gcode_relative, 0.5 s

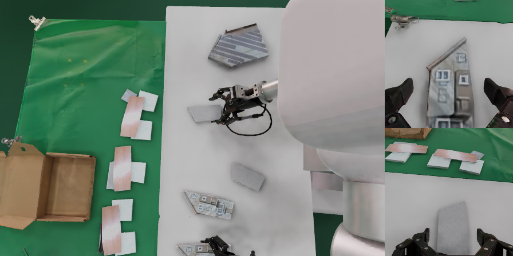R 222 -143 45, 64 12 -76, 18 -98 0, 85. L 216 400 28, 64 9 -76, 13 -99 -1, 103. Camera 279 105 990, 2 -18 -98, -100 -9 0

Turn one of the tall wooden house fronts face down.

T1 G91 G1 X0.0 Y0.0 Z0.0 A0.0 B0.0 C0.0 S85.5
T2 G91 G1 X-0.2 Y0.2 Z-11.0 A0.0 B0.1 C0.2 S55.7
